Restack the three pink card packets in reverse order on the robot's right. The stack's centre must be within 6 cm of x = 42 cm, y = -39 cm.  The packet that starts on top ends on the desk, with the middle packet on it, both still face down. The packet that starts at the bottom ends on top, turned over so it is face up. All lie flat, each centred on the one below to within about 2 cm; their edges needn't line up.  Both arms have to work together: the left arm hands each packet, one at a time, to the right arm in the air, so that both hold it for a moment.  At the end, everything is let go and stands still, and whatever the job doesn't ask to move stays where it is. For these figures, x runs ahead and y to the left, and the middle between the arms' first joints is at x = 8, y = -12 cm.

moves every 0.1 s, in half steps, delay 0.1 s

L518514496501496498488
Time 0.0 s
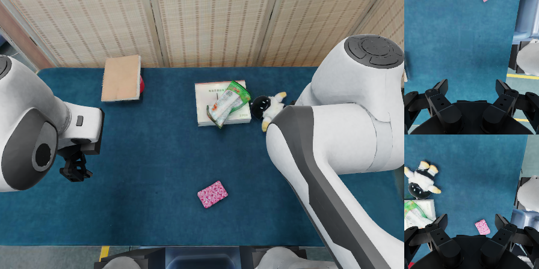C569 R556648299501600497506497400085e564562182 L431649291498600496505496400085e439561176

L537530491503492495488
L557542488504490493491
L560544487504490493500
L559540489504490493500
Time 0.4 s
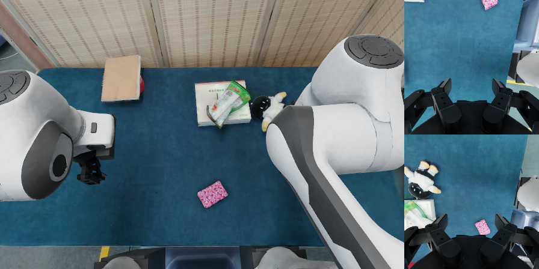C569 R556648299501600497506497400085e564562182 L441656289502600497512497401073e439562174

L559540489504490493500
L560538487504490493500
L560536487504492493500
L560538487504492493500
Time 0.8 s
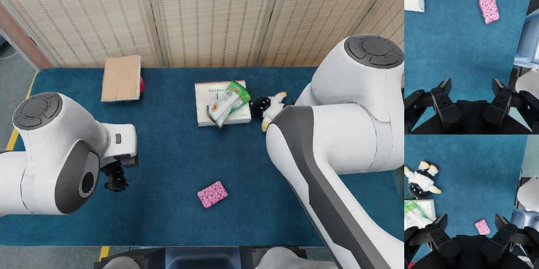C569 R556648299501600497506497400085e564562182 L453664286508600499518498402073e437563174

L560540487504490493500
L560538487504490493500
L561538488504490493500
L561538488504490493500
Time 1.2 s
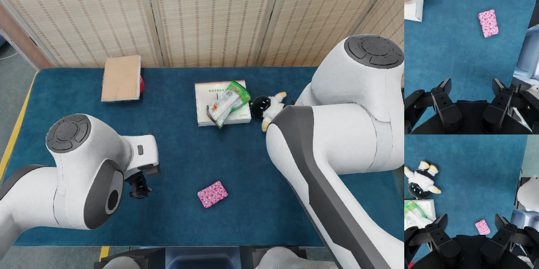C569 R556648299501600497506497400085e564562182 L464671283513599503525499403073e436562175

L561540488503492495500
L560540490503492495500
L560540490504490493500
L559540489504490493500
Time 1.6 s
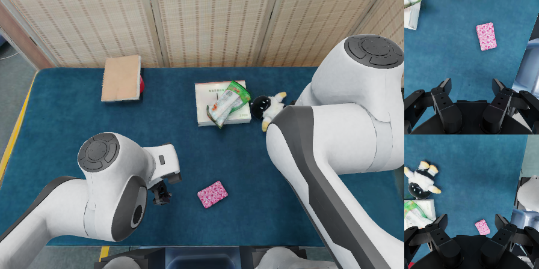C569 R556648299501600497506497400085e564562182 L475678281516599505530500405073e435560179

L558542486504490493500
L560542487502488492500
L559544489503490490500
L556546490505490491500e531482572
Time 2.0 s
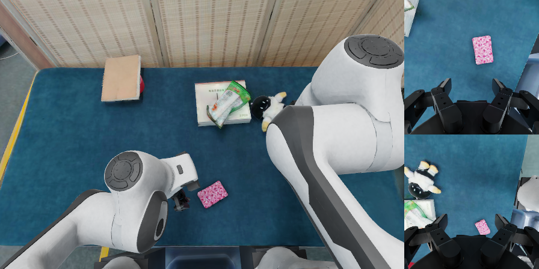C569 R556648299501600497506497400085e564562182 L488688278521597509538500408073e437556192

L555548491505488491500e541486582
L554548489504488493500
L550550493505488491500
L540546494505490491500
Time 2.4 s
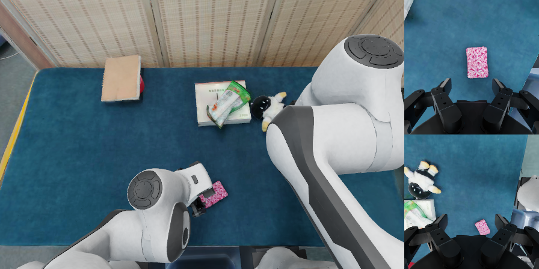C569 R556648299501600497506497400085e564562182 L499697276526596514546501411073e445554208

L530542496504490493500
L526534498502492492500
L521524500503494495500
L512524500
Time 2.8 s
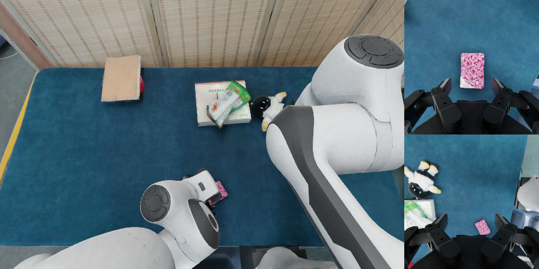C569 R556648299501600497506497400085e564562182 L503704275529594517551500414073e454556221

L508522502
L505518503
L504516502
L505514498
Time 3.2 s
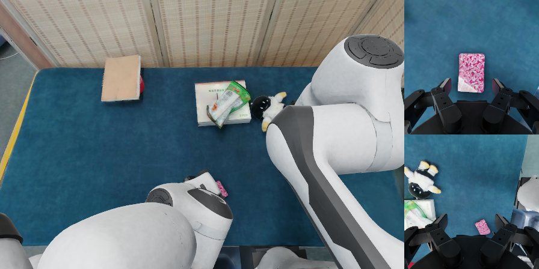C569 R556648299501600497506497400085e564562182 L504707275529594518552500414073e459558227

L504516500
L505516503
L504510500
L503504499
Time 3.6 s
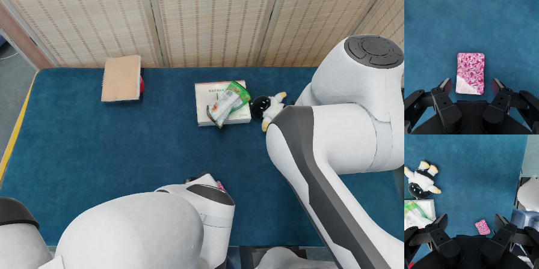C569 R556648299501600497506497400085e564562182 L505710275529594518552500414073e461559230

hold
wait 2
L497506501
L496512503500502500500
L497512501
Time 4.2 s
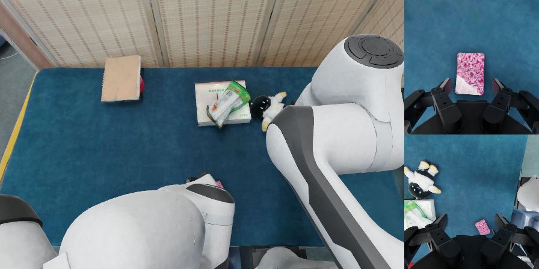C569 R556648299501600497506497400085e564562182 L504711275529594518551501414073e462560231

L498512504
L498512504500502500500
L499510502
L499514502
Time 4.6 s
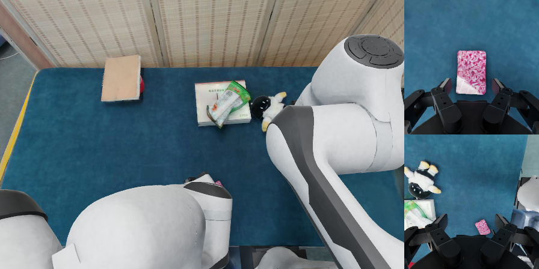C569 R556648299501600497506497400085e564562182 L504713275529594517550500414073e463560232

L502514501
L502516501
L502516501
L502514501
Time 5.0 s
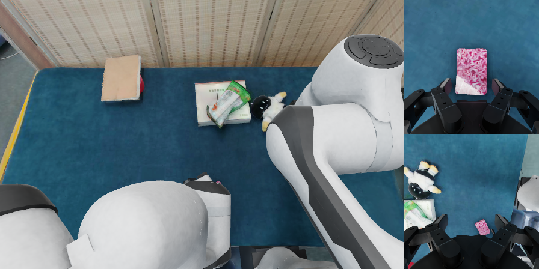C569 R556648299501600497506497400085e564562182 L504715275529594517550500413073e465562233

L502514501
L502516501
L501514503
L502514501
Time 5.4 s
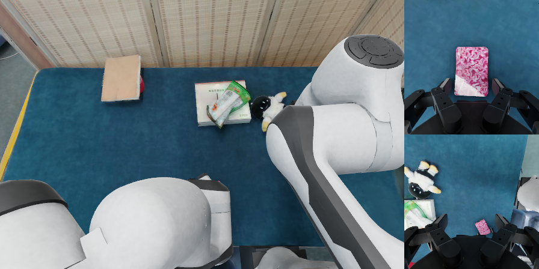C569 R556648299501600497506497400085e564562182 L504718275529594517550500413073e467563235

L502512501
L502514501
L502514501
L501516503
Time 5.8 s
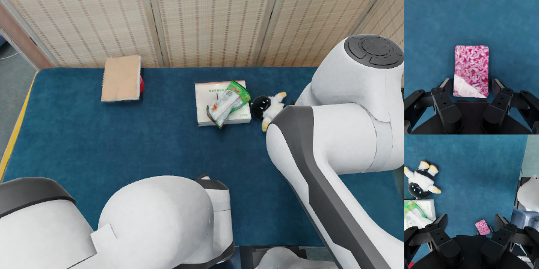C569 R556648299501600497506497400085e564562182 L504719275529594517550500413073e469564235

L500500500
hold
hold
hold
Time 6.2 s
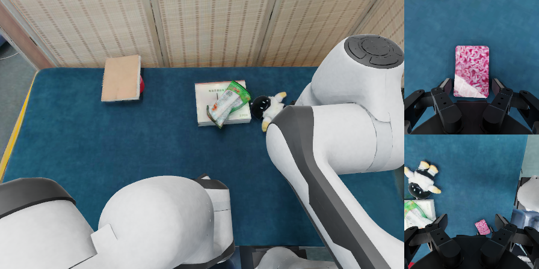C569 R556648299501600497506497400085e564562182 L504719275529594518550501413073e468564235

L501492498
L500484500
L500476500
L501476498
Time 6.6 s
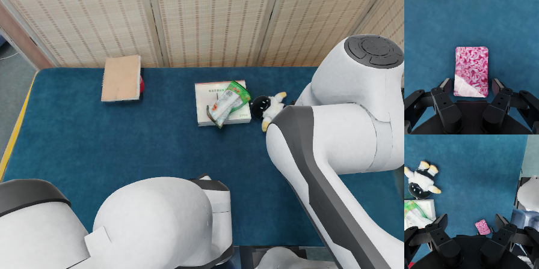C569 R556648299501600497506497400085e564562182 L504717275529594517550500413073e467563234

L501488498
hold
hold
hold
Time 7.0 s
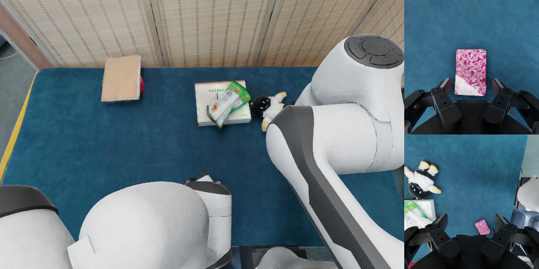C569 R556648299501600497506497400085e564562182 L504715275529594517550500413073e465562233

L498502499500500500465
L498502499500500500465
L500500500500500500469
L499500502500500500478
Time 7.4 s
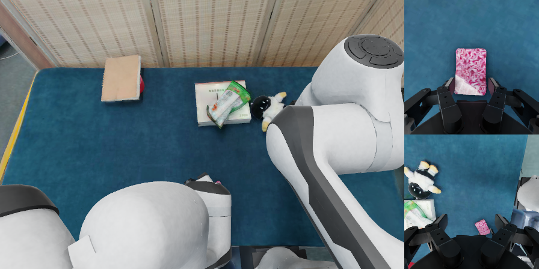C569 R556648299501600497506497400085e564562182 L504715275529594517550500413054e465562233

L499500502500500500485
L500500500500500500485
R492522498499498506500 L502486501500502500485
R485544494498494512500 L504470502
R481568494498492517500 L507454508500506500490
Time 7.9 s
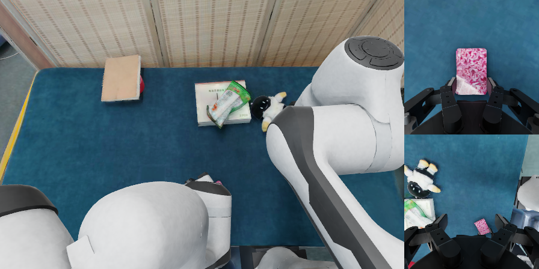C569 R554651298497600497508497400085e565562183 L504713275529594517549500413053e463560231

R481572497499492518500 L510450510500510500490
R481564497499492518500 L511458509500510500490
R482566495499492518500 L514464512500510500490
R482568495499492518500 L522464519500510500490
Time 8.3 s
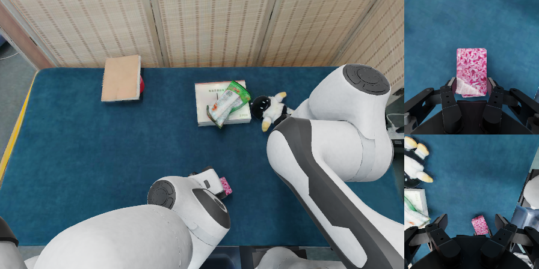C569 R551665296485599495514497401085e568559189 L507704278531594515543501410053e456557225

R481568497498492517500 L524468522498510499490
R480566496498492517500 L527476522500510500490
R477564496498492520500 L530480524500510500490
R478564495499492518500 L535482524500508500490
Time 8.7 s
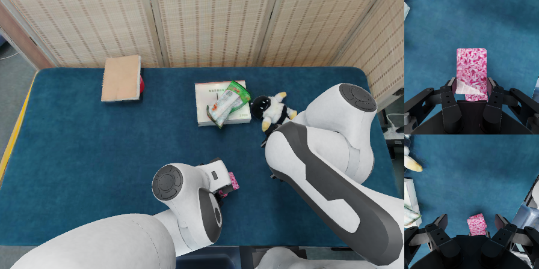C569 R547679295473596492521498402085e570557199 L513699282532594513536501407053e453556222

R476560494499492518500 L536486522499508502490
R472550496498492515500 L531492519500508500490
R475542495498494515500 L528494515500508500490
R481536497499496511500 L522496514
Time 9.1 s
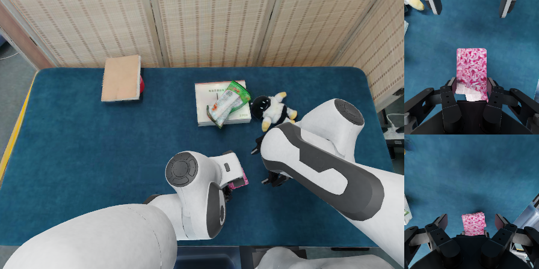C569 R543689293464593489526499403085e571555209 L519697286533594510530500405053e454556224

R487524499500496509500 L515496510500504500490
R487518499 L514498508
R487514499 L512498507
R488514498 L512498507
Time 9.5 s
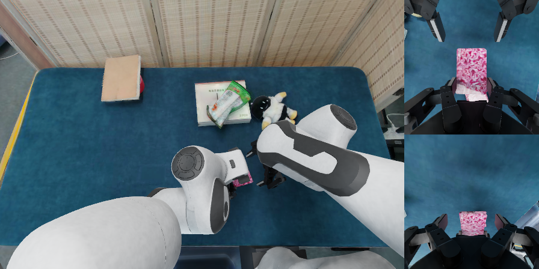C569 R540693293460591488528500404085e570554216 L523697287533594509528500404053e455557225

R489514496 L511498506
R490512497 L509498505
R489512499 L511498506
R489512499 L511498506
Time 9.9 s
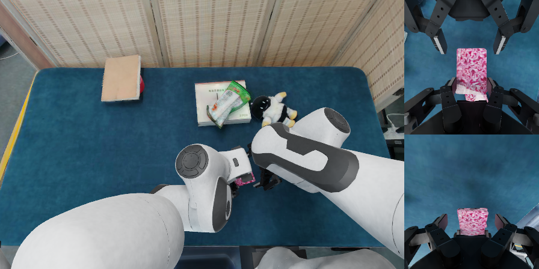C569 R537696292460591488528500404085e569554219 L525697288533594509528500404053e455557226

R494508499 L507498504
R498504499 L504498502
hold
hold
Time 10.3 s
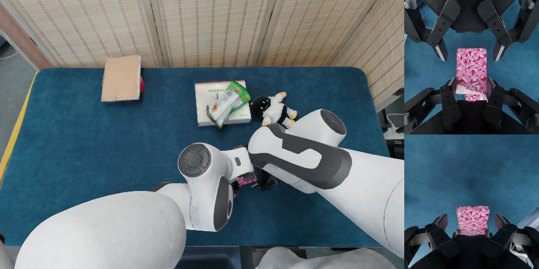C569 R537697292460591488528500404085e569554220 L526697288533594509528500404053e456557227

R501502498501500503460
R504502497501500503460
R502502496500500500460
R499500497500500500466
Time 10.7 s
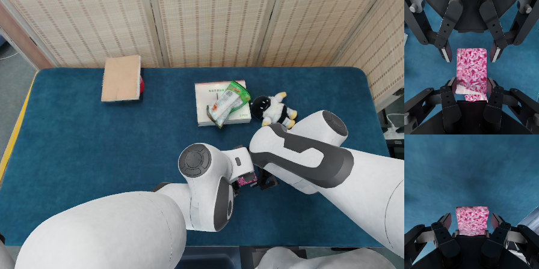C569 R537697292459591488528500404067e569554220 L526697288533594509528500404053e456557227

R498498499500500500476
R498498499500500500485
R498498499500500500485
R498498499500500500485
R500498500 L500498500500500500520
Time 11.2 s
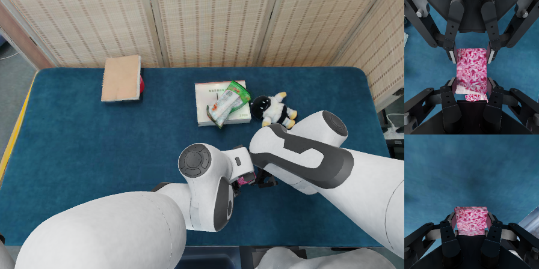C569 R537697291459591488528500404053e569554220 L526696289533594510528500404053e456557227

L498500499500500500520
R519500506 L483498493500500500520
R539504512 L466498488500500500511
R562508520500506500490 L448502478500496500500
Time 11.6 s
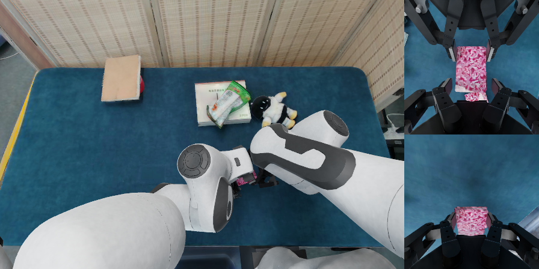C569 R540697292459591489528500404053e569554220 L523696287533594510528500404073e455557225

R569512524498512499490 L441508474500490500500
R557512520498510499490 L454510477500492500500
R556516522500508500490 L459516475502490501500
R560520524500510500490 L461522472500486500500
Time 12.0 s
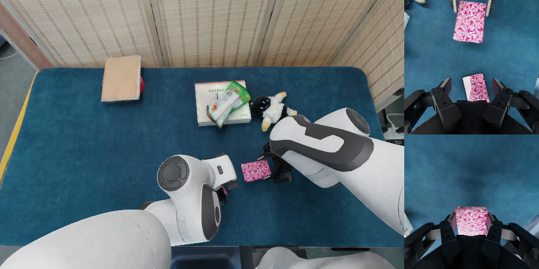C569 R552699297459591491520500402053e569554225 L513698283532594511535499406073e452556221

R556520522500510500490 L460526473502488501500
R547524519499510502490 L471530477502490501500
R535522519499510502490 L482530488501490498500
R539526517500510500490 L483534486500490500500
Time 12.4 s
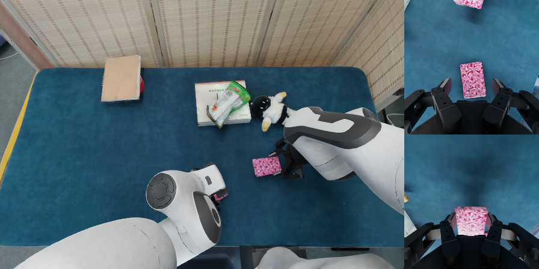C569 R562703300458591494512499401053e568555232 L507704277531594514543500410073e454556223

R532520513500508500490 L487526491502492501500
R520514509 L490516497
R515514506502502501490 L493516496500496500500
R512516507500504500490 L494516499
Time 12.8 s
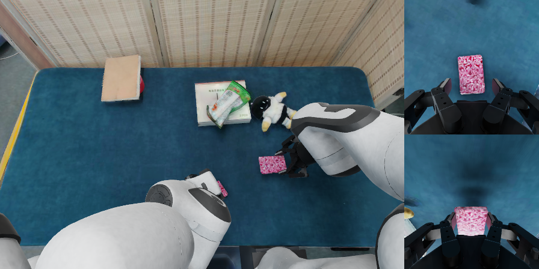C569 R566706302458591496508500400053e566556239 L505708276530594516547500412073e458558228

R511518506 L496516498500498500500
R511516506 L498514499502496501500
R509514505503502499490 L498514499
R509514505 L498516499
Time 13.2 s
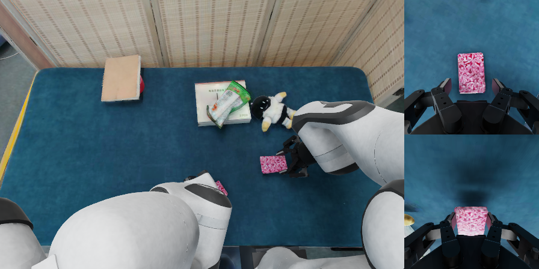C569 R568709303458591497506500400053e565557243 L504710275530594517549500413073e460559230

R507512504500502500490 L497512501499498502500
R505508503 L497506501
R503504504
hold
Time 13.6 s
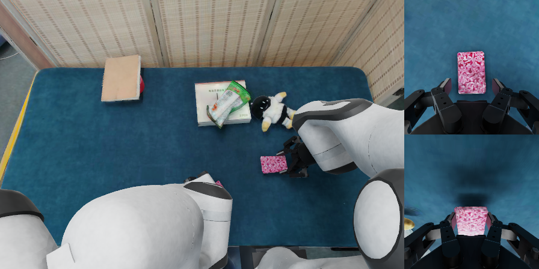C569 R568710303458591497505500400053e564558245 L504712275530594517550500413073e462560232

hold
hold
hold
hold
R502504501 L500508500500496500500
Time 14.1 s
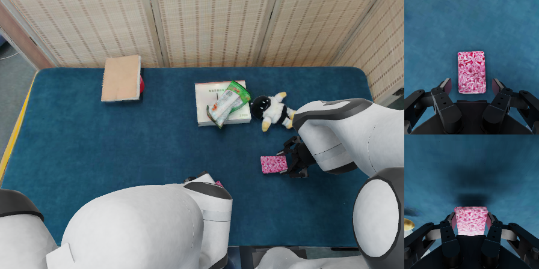C569 R569711303458590497505500400053e564558246 L504712275529594517550500413073e462560232

R502510501 L501512498500492500500
R500514500 L503516499500492500500
R502514501 L504516502
R501512503 L501516503
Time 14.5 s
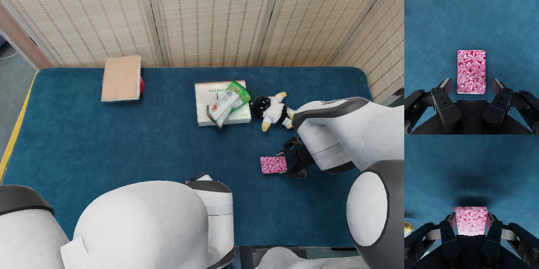C569 R569713303457590497505499400053e564559248 L504714275528594518554500416073e464561233

R502512501 L499516502
R500514500 L502510501
R500514500
R502512501
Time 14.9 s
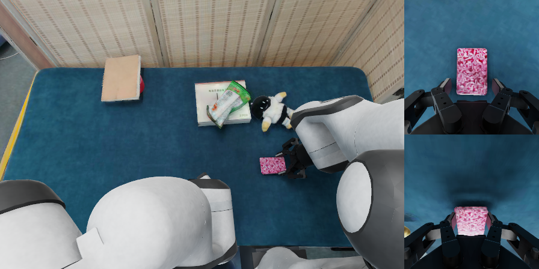C569 R569715303457590497505499400053e562560251 L504716275528594518554500416073e466562234

R504510502
R502508501
R502508501
R500508500
